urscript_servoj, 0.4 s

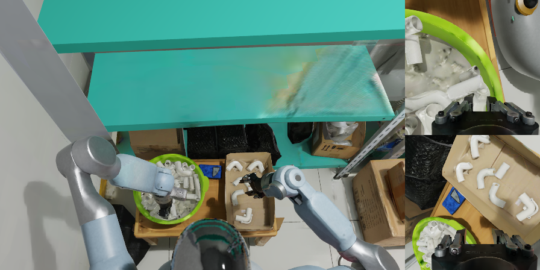R joints -35 40 3 123 154 9 83, 405 -129 243, 27 37 -89, -75 -50 -44, 44. L joints -51 -70 127 -104 -62 23 23, 339 179 80, -13 3 -99, -97 21 13, 23. Camera -42 3 1428, 50 2 -87, 1 -100 -2
servoj([-0.6143, 0.7006, 0.0485, 2.1550, 2.6907, 0.1625, 1.4477]) # right
rq_move(147) # right
servoj([-0.8824, -1.2273, 2.2183, -1.8093, -1.0819, 0.4029, 0.4077]) # left
rq_move(199) # left

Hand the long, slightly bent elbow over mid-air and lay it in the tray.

servoj([-0.6137, 0.6997, 0.0477, 2.1550, 2.6917, 0.1611, 1.4477]) # right
rq_move(146) # right
servoj([-0.9218, -1.2238, 2.2231, -1.8320, -1.0864, 0.4070, 0.4277]) # left
rq_move(255) # left
